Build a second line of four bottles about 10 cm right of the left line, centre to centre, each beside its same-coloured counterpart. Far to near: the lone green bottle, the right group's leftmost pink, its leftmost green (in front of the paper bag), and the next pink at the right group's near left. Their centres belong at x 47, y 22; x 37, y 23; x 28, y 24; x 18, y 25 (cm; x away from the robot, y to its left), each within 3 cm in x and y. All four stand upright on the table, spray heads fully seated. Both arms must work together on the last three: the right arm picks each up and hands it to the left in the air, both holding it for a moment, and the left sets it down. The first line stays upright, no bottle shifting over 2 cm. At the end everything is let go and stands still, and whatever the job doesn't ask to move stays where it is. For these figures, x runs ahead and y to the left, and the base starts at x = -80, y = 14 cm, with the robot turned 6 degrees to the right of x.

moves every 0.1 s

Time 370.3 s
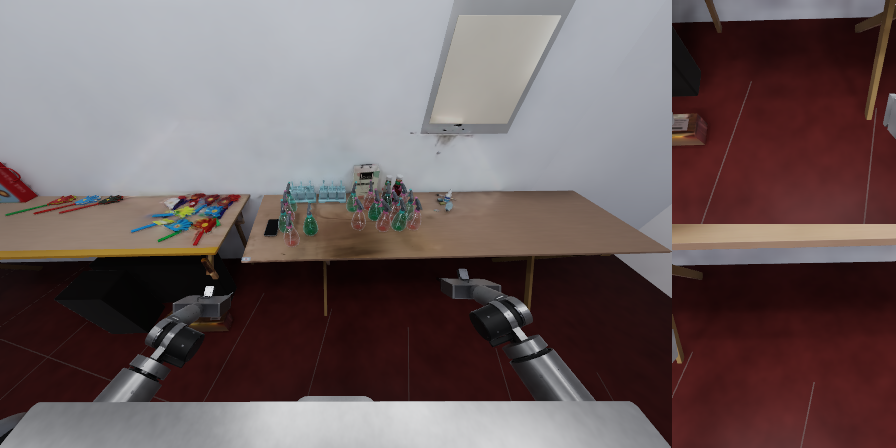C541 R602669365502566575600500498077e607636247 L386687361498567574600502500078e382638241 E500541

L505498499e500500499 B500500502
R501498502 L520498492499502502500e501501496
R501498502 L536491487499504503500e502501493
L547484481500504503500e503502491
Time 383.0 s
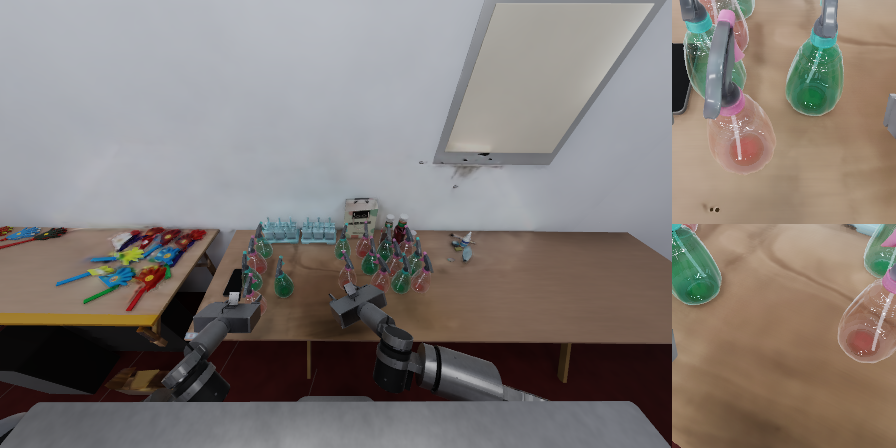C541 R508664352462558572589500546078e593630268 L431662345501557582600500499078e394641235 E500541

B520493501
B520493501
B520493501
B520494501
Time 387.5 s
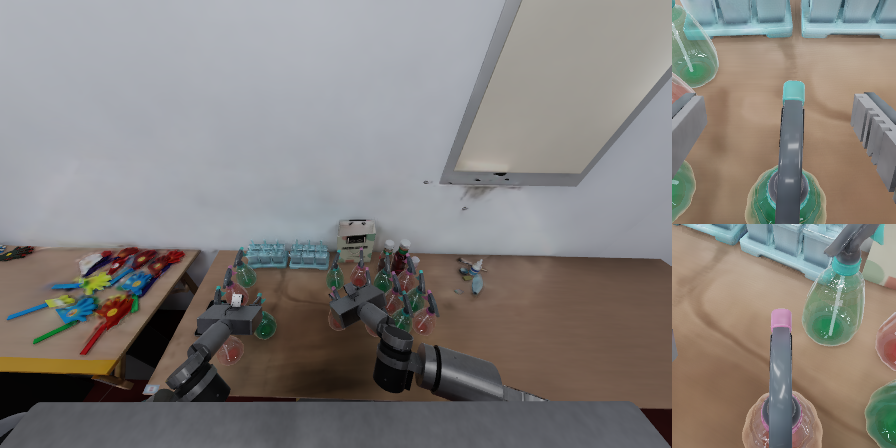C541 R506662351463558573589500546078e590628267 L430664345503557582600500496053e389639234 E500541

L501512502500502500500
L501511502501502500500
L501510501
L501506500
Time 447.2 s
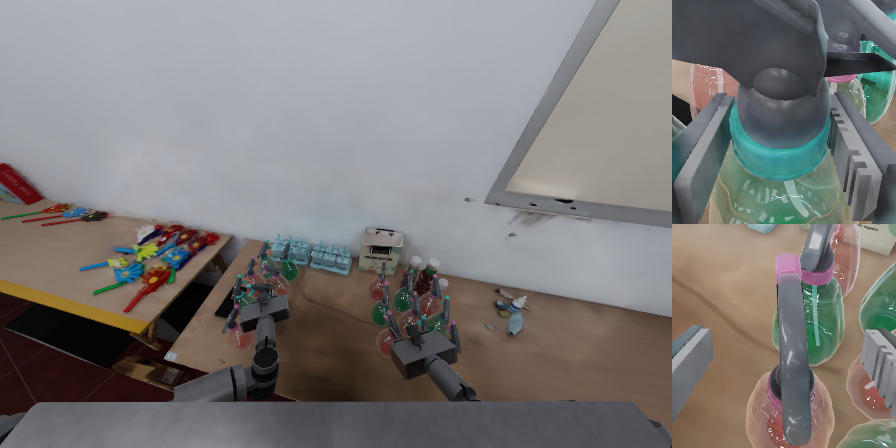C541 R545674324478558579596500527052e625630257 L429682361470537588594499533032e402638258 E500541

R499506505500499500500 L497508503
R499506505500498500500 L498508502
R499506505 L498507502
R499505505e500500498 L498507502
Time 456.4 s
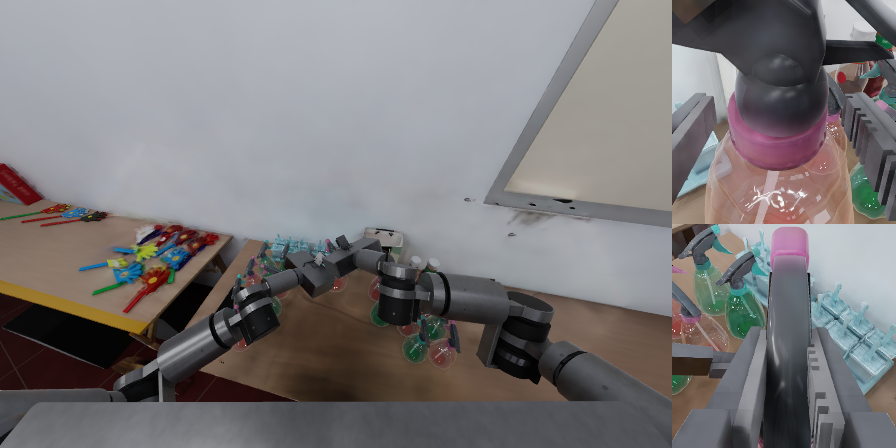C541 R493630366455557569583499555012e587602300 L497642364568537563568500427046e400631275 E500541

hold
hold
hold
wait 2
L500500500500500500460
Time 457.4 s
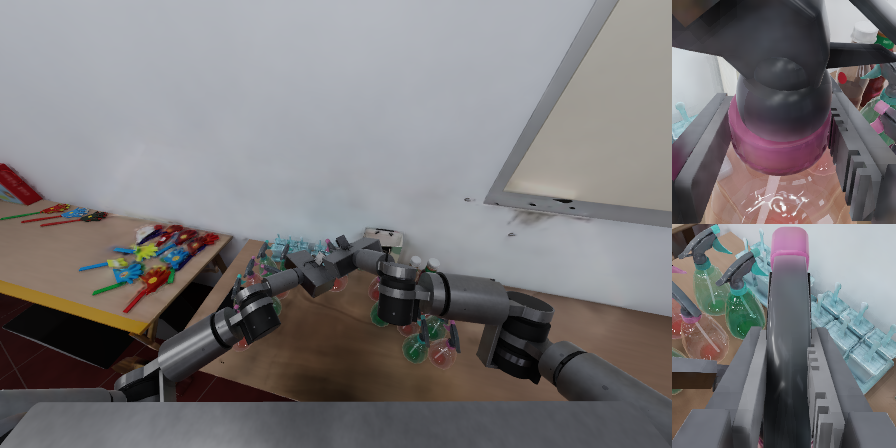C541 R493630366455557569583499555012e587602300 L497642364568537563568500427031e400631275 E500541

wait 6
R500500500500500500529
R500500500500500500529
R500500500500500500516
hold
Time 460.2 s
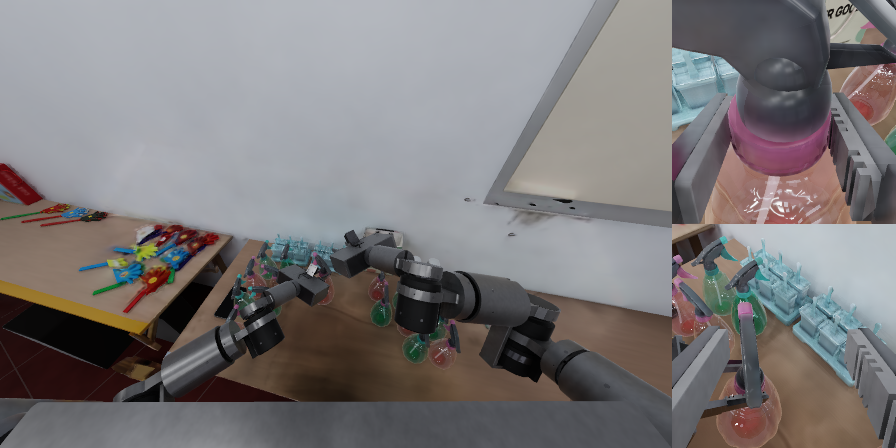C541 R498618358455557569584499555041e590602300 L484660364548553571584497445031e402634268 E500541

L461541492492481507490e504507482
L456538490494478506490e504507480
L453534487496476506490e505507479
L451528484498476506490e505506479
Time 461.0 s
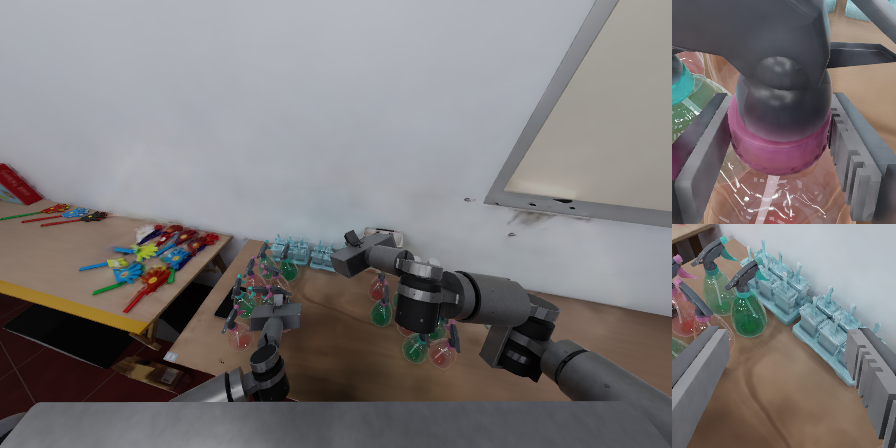C541 R498618358455557569584499555041e590602300 L445681351485557581599507514031e405639251 E500541

L465494477510481502490e504502480
L471490478511483501490e504502482
L476489479511485501490e504501484
L481487481510488500490e503500486
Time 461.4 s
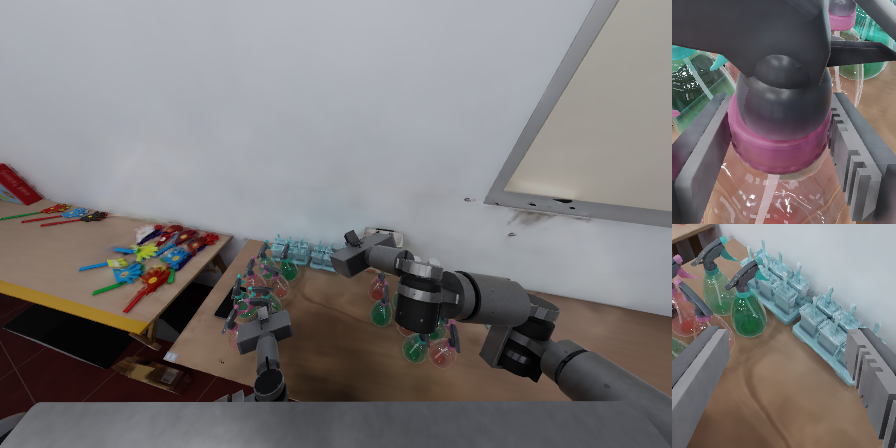C541 R498618358455557569584499555041e590602300 L432677341464544582592503538031e407640243 E500541

L486488485508492500490e502500489
L491491488507494500490e502500492
L496495493504496500490e502500496
L499498498e501500498
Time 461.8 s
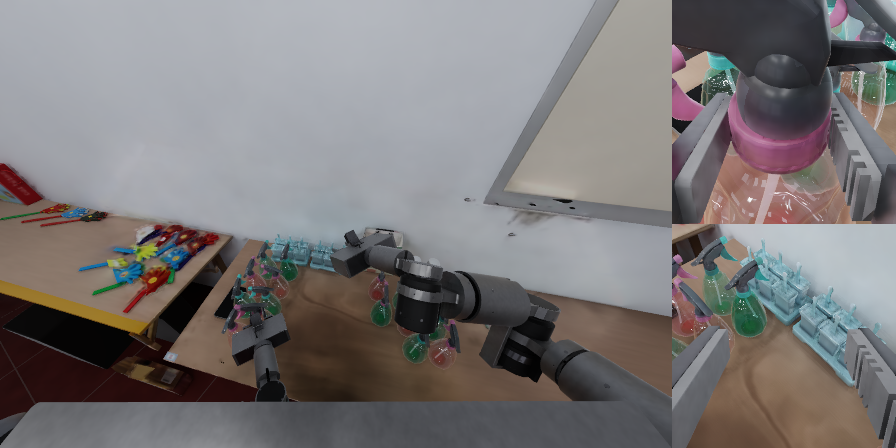C541 R498618358455557569584499555041e590602300 L429674337458537583589500546031e408640240 E500541

hold
hold
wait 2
L497505501
L495510502
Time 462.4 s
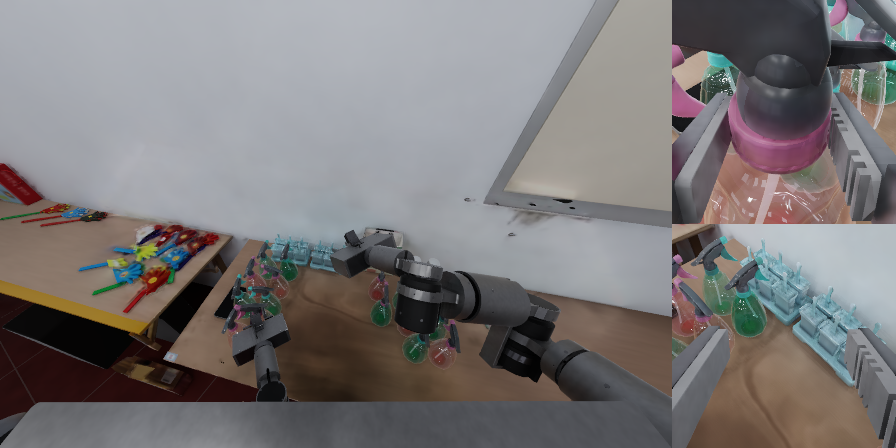C541 R498618358455557569584499555041e590602300 L429675337458537583589499546031e408640241 E500541

L495512503
L494512504
L494512503
L494512503
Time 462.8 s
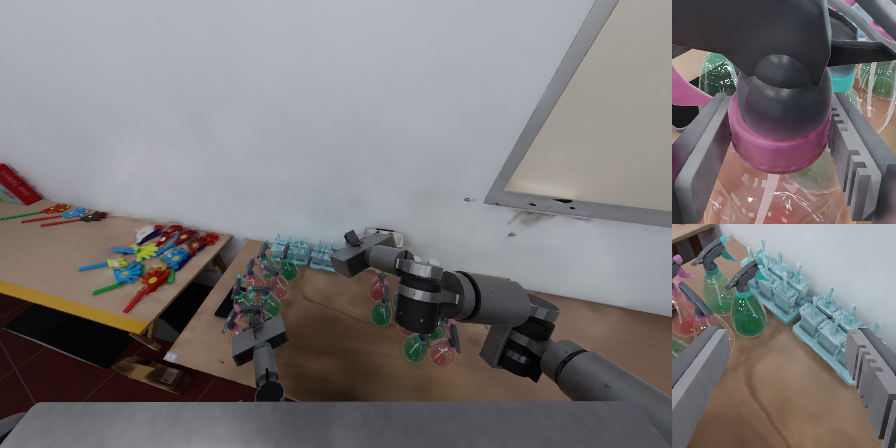C541 R498618358455557569584499555041e590602300 L427680339458537583589499546031e406640242 E500541

L494511503
L496509503
L497508502
L497508502
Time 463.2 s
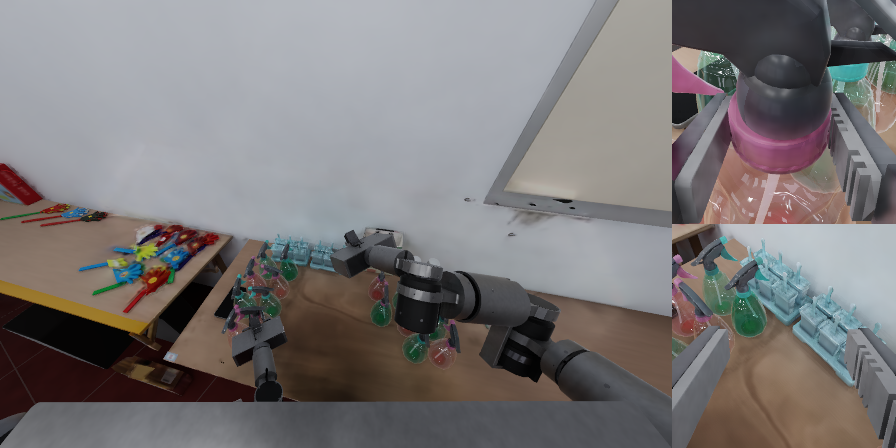C541 R498618358455557569584499555041e590602300 L425684340458537583589499546031e405640243 E500541

L497508501
L497507501
L497507502
L498506502
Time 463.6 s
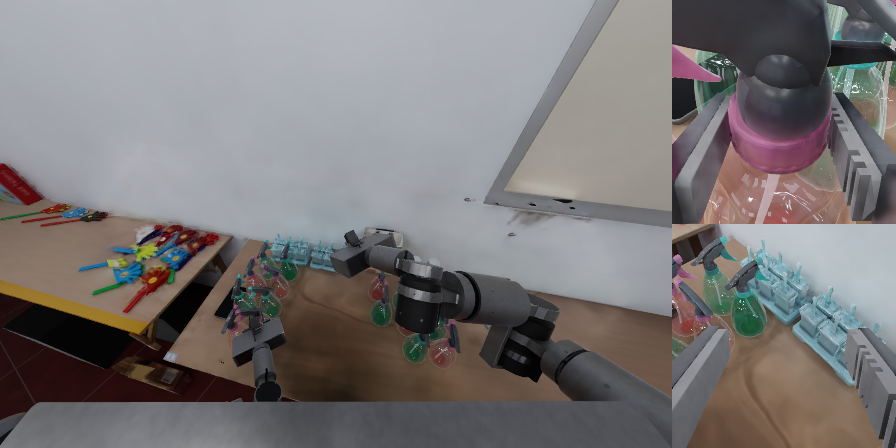C541 R498618358455557569584499555041e590602300 L424687340458537583589499546031e405640244 E500541

L498505501
L498505501
L498504501
L499503501
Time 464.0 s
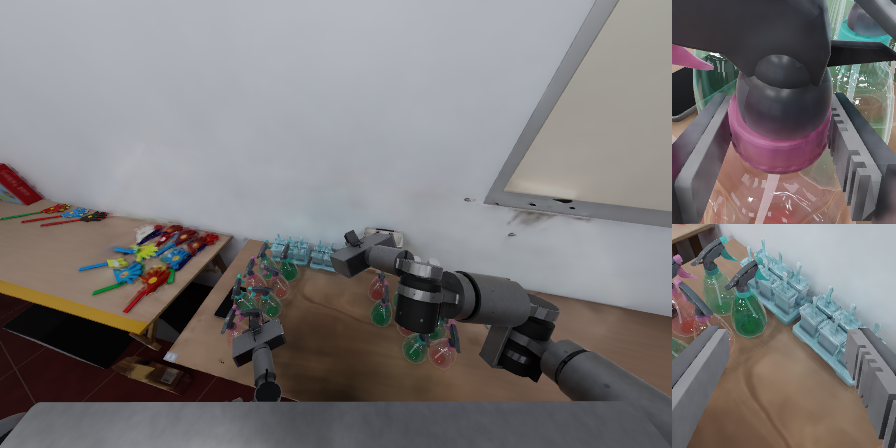C541 R498618358455557569584499555041e590602300 L423689341458537583589500546031e405640245 E500541

L499504501
L499503500
L499502500
L499502501e496500505
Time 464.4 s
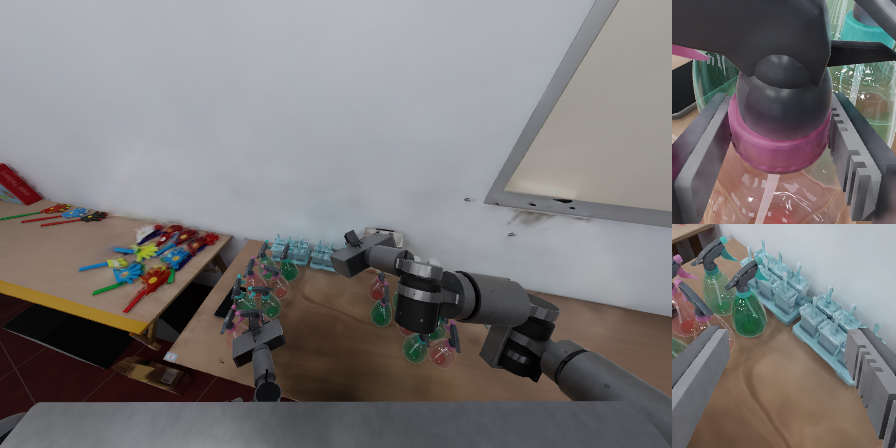C541 R498618358455557569584499555041e590602300 L423691341458537583589500546031e405640246 E500541

L499502501e496500505
L499502501
L499502500
L499502500
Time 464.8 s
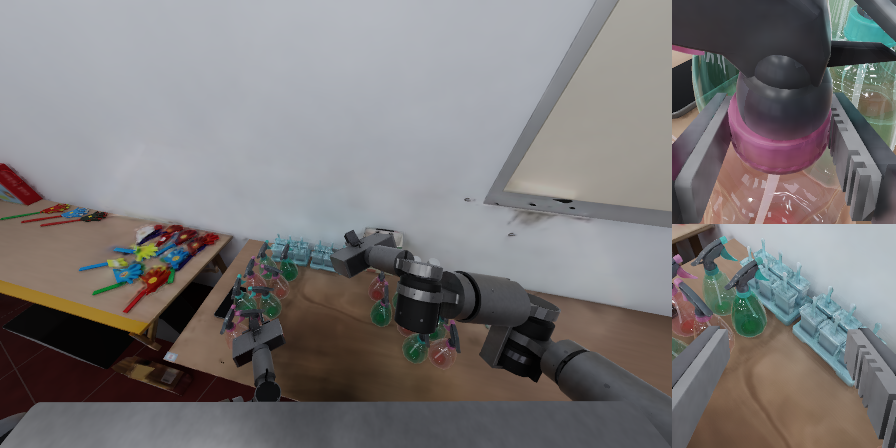C541 R498618358455557569584499555041e590602300 L422692341458537583589500546031e404640247 E500541

L499502501
L499502501
L499502500
L499502500
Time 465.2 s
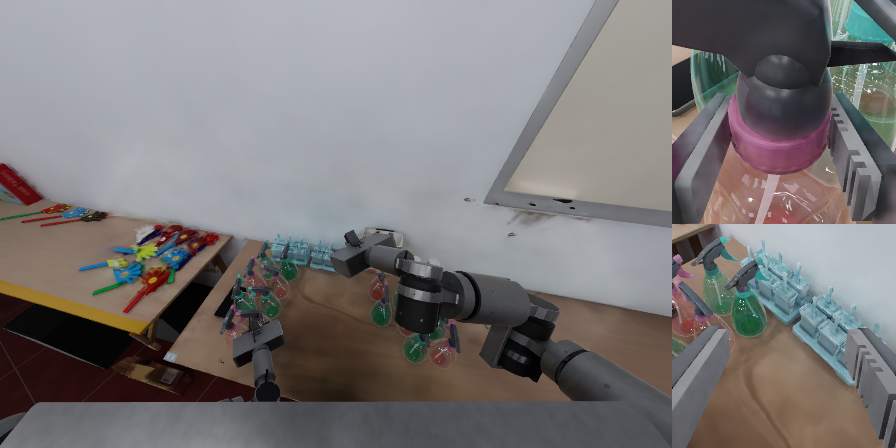C541 R498618358455557569584499555041e590602300 L422693341458537583589500546031e404640248 E500541

L500502501
L500502501
hold
hold
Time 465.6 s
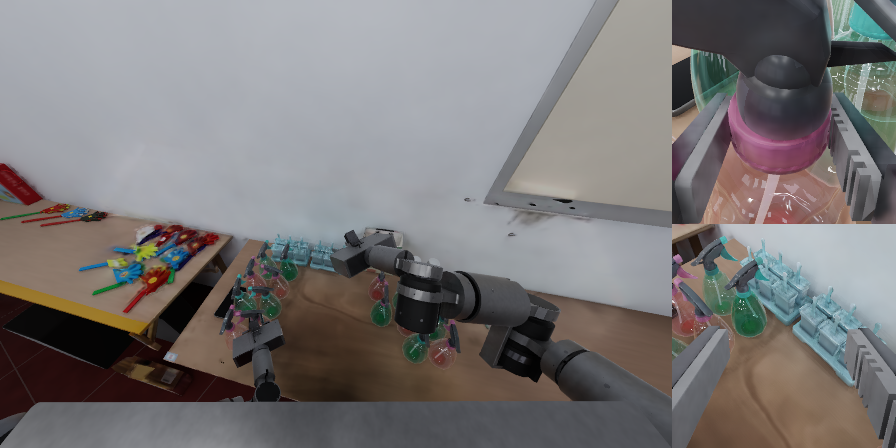C541 R498618358455557569584499555041e590602300 L422693341458537583589500546031e404640248 E500541

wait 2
L500500500500500500515
L500500500500500500515
L499500500500500500509
hold
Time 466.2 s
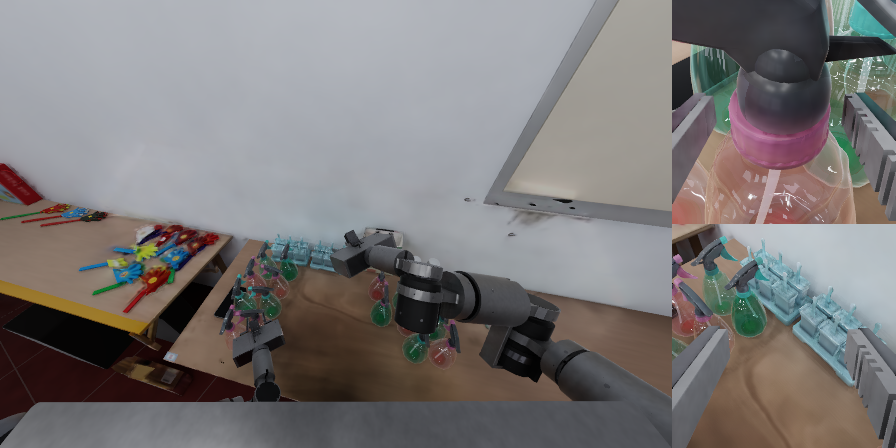C541 R498618358455557569584499555041e590602300 L422693341458537583589500546047e404640248 E500541

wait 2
L503500495
L506500489
L506500487
L506500487
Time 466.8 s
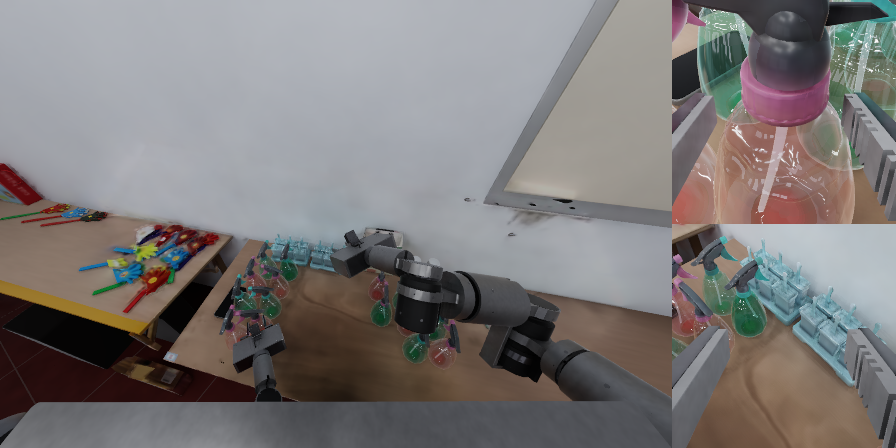C541 R498618358455557569584499555041e590602300 L423694338457537582589500546046e405640246 E500541

L505500490
L509488483
L513476475
L513473472
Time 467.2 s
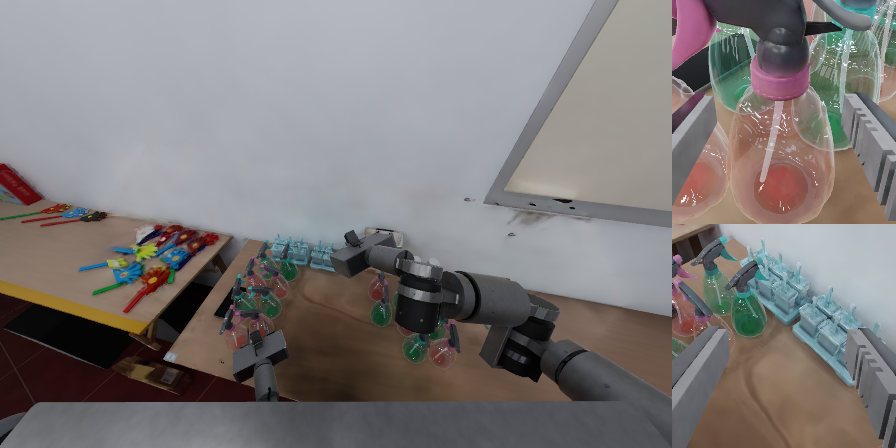C541 R498618358455557569584499555041e590602300 L428687329458537583589500546046e406640239 E500541

L512471474
L506484486
L501498497e502499491
Le502499494
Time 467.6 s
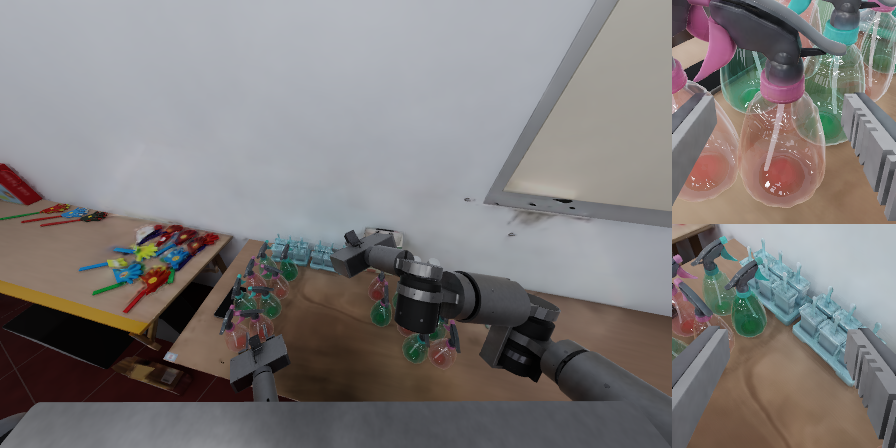C541 R498618358455557569584499555041e590602300 L430681324458537583589499546046e407640233 E500541

hold
hold
hold
hold
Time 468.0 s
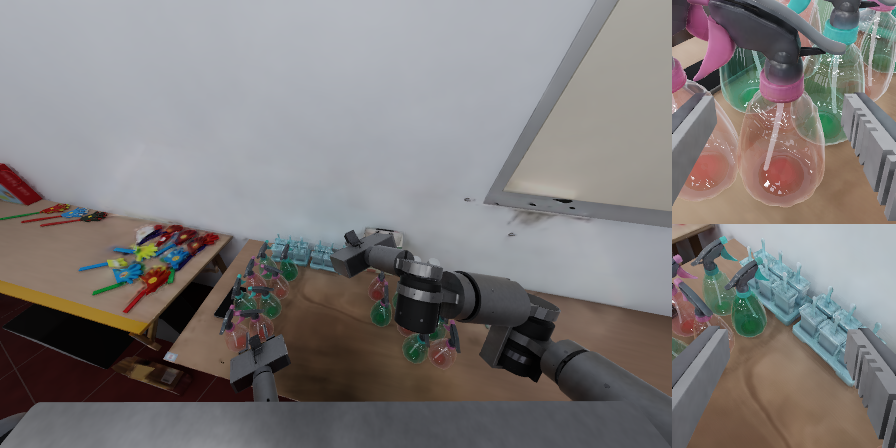C541 R498618358455557569584499555041e590602300 L430681324458537583589500546046e407640233 E500541

hold
hold
hold
hold
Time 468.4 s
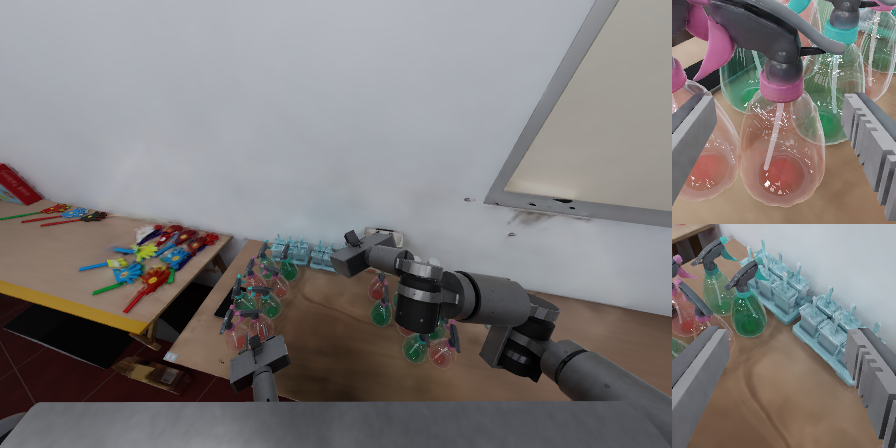C541 R498618358455557569584499555041e590602300 L430681324458537583589500546046e407640233 E500541

hold
hold
hold
hold
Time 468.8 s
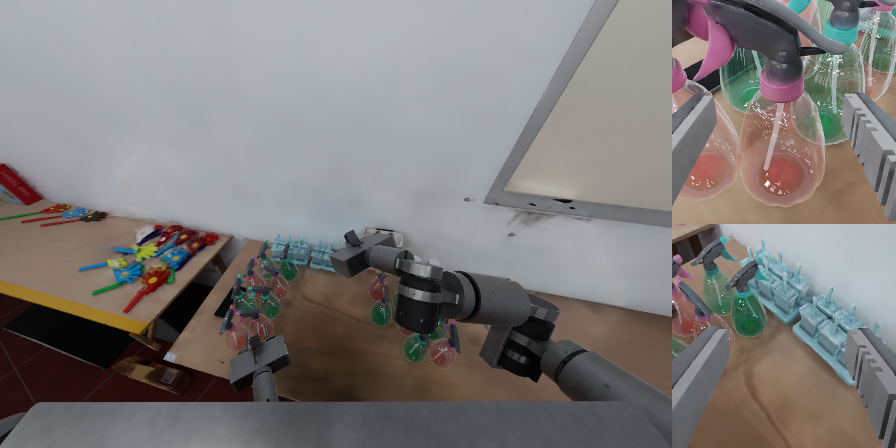C541 R498618358455557569584499555041e590602300 L430681324458537583589500546046e407640233 E500541

done
